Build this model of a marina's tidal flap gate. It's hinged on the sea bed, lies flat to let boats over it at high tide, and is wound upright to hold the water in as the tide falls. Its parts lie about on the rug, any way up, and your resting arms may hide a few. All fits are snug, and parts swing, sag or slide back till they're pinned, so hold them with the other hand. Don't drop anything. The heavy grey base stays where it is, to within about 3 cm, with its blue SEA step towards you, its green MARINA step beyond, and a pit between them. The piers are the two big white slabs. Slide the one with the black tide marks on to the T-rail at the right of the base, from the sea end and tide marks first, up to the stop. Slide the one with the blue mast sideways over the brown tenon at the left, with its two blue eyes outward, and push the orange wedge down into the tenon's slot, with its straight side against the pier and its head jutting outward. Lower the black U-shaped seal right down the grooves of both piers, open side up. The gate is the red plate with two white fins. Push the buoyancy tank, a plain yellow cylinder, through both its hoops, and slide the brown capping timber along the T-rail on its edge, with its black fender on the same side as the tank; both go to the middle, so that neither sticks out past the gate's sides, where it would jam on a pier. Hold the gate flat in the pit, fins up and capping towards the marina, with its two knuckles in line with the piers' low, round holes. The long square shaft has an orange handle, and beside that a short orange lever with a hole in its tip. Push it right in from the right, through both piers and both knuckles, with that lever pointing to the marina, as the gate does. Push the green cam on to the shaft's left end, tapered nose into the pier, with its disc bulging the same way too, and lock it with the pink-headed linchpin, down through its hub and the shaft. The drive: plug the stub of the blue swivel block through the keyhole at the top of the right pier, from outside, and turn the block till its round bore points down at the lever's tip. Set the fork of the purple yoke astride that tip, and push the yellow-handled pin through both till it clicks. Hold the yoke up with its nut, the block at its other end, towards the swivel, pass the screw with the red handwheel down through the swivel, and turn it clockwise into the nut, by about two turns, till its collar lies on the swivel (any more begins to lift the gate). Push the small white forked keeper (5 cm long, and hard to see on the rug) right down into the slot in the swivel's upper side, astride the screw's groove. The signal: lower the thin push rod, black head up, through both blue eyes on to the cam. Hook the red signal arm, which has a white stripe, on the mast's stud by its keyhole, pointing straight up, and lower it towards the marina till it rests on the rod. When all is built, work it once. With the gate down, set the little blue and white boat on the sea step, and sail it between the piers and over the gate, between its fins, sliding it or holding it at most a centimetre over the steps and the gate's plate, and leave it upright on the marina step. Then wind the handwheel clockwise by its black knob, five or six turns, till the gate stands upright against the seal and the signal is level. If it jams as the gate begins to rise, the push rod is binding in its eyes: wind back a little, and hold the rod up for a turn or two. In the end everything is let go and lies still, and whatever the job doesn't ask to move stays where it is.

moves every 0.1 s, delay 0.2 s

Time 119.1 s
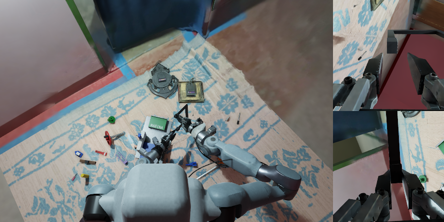C570 R514807357440542568508588453015e625738255 L514830338561530574489411545031e414782213

L506503506e499503512
L505503505e497502512
L505503505
L506502505
L505502504
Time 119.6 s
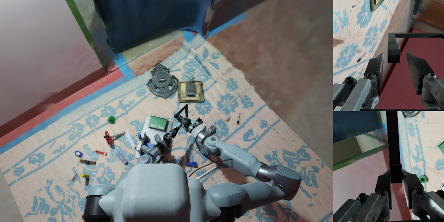C570 R514807357440542568508588453015e625738255 L517832342561529573489411545031e416784219

L504502504
L504503504e497501510
L503501502e496501509
hold
L501500500500500500469
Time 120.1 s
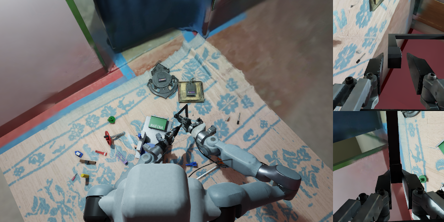C570 R514807357440542568508588453015e625738255 L519833344561529573489411545031e416785222

L501500500500500500469
L501500500500500500481
L501499500500500500485
L501499500500500500485
L501499500500500500485
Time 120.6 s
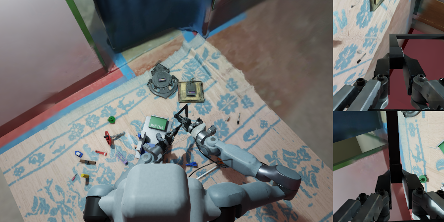C570 R514807357440542568508588453015e625738255 L519833344561530573489412545015e416785222

hold
hold
hold
hold
R500500500500500501514
R500500500500500501512
R500500500500500500509
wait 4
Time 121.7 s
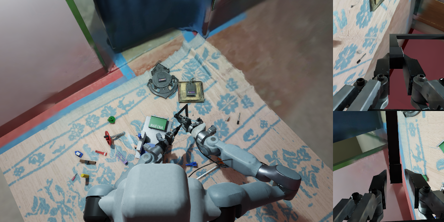C570 R514807357440541568508588453026e625737253 L519833344561530573489412545015e416785222

R503498496
R506496492
R513492485
R516489479e510482478
R519496475e510481475 Le493499506
R520504472 Le493499507
R514506481
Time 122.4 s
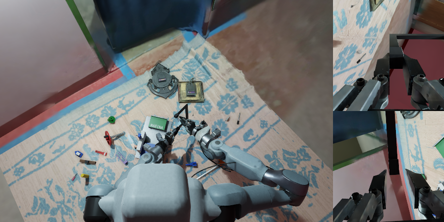C570 R521803349440541569508588454026e628731248 L519833343561530573489412546015e416785223

R512513484 L499497501501501499490
R513519480 L498495501503502499490
R520528475 L498494502504503500490
R519527476 L497492502506505499490
R519527477e500500488 L497488501509507499490
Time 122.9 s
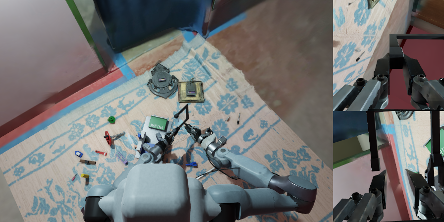C570 R529810340440540569507589454026e631725242 L519831343564527572490410543015e412784225

R518526479e500502489 L495491501508507500490
R515521484 L496486501510509499490
R512515488 L495481502514511498490
R506510491 L494481503515511499490
R503506495 L494482503514511499490
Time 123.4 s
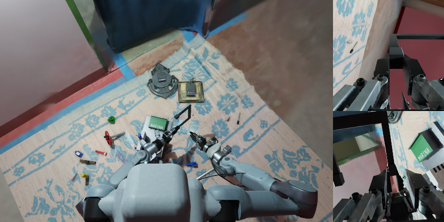C570 R536820331440541569508589454026e631725239 L518822343576511564492404526015e406782231

L495481502514512498490
L494481503515512499490
L493482504514511499490
L494481504514511498490
L494481503515511499490
